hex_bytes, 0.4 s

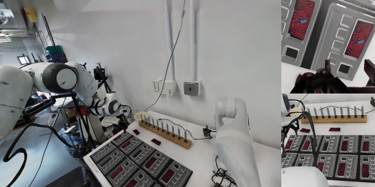R -248 579 770, 0 100 2, -90 -1 44, 62. Camera 644, -5 34 94, 99 16 0

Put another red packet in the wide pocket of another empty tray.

6115538288008021BE497
